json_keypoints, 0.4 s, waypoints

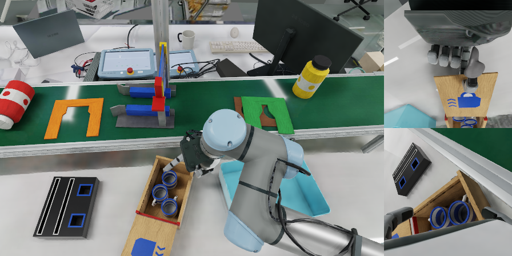R 507 9 146, 0 78 -63, 62 -49 -61, 99, tips -28 59 215, -29 180 214, -33 93 138, -54 91 136, -77 93 132. L 172 126 73, 96 -28 8, 8 -4 -100, 3, tips 4 119 189, 7 138 192, 21 107 130, 41 110 127, 63 116 119. Camera 182 11 825, 56 -6 -83, -4 -100 5
{"right": {"points": [506.5, -84.2, 221.2, 470.3, 38.6, 182.1, 543.8, -20.2, 109.6], "thumb": [-28.2, 59.4, 215.1], "index": [-29.4, 180.1, 214.4], "middle": [-33.3, 93.0, 137.8], "ring": [-54.1, 90.8, 136.2], "little": [-76.9, 93.2, 131.8]}, "left": {"points": [57.1, 159.0, 62.8, 172.8, 125.3, 61.6, 171.1, 126.2, 84.2], "thumb": [3.8, 118.7, 189.1], "index": [7.2, 137.7, 191.6], "middle": [20.7, 106.6, 130.3], "ring": [41.3, 109.5, 126.6], "little": [62.7, 115.6, 119.0]}}

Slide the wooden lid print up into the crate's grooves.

{"right": {"points": [502.3, -83.9, 198.3, 464.1, 40.6, 160.8, 542.1, -22.1, 84.5], "thumb": [-28.2, 59.6, 215.1], "index": [-29.3, 179.5, 214.5], "middle": [-33.3, 93.0, 137.9], "ring": [-54.1, 90.8, 136.3]}, "left": {"points": [75.3, 152.9, 62.5, 191.0, 119.4, 62.7, 189.5, 120.2, 82.6], "thumb": [3.9, 118.6, 189.1], "index": [7.2, 137.3, 191.3], "middle": [20.7, 106.6, 130.2], "little": [62.6, 115.6, 118.9]}}
